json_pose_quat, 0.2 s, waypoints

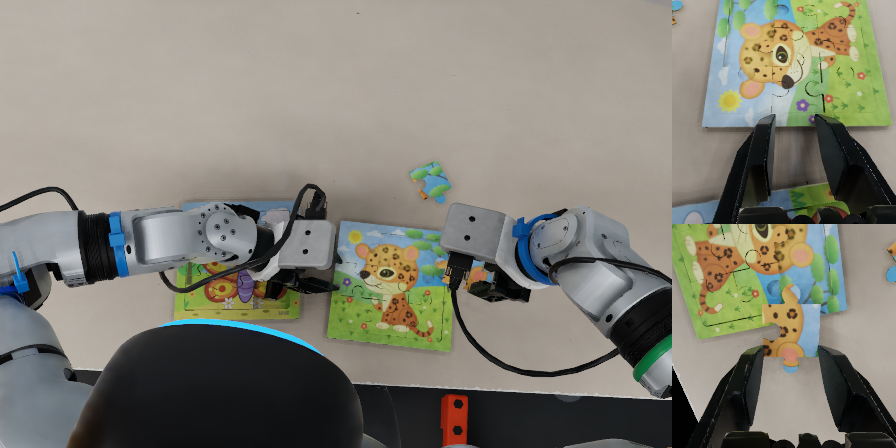R 235 -184 43, 3 31 -95, 98 -18 -2, 40. L 217 -18 14, 2 -74 -67, -100 -3 1, 29. Camera 64 -44 672, 31 4 -95, 14 -99 0
{"right": {"position": [0.235, -0.184, 0.043], "rotation": [0.109, -0.761, -0.630, -0.111], "gripper": 0.040}, "left": {"position": [0.217, -0.018, 0.014], "rotation": [0.285, 0.656, -0.636, 0.289], "gripper": 0.029}}

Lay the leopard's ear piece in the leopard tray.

{"right": {"position": [0.247, -0.145, 0.046], "rotation": [0.108, -0.738, -0.657, -0.115], "gripper": 0.037}, "left": {"position": [0.213, -0.012, 0.005], "rotation": [0.281, 0.667, -0.635, 0.270], "gripper": 0.030}}
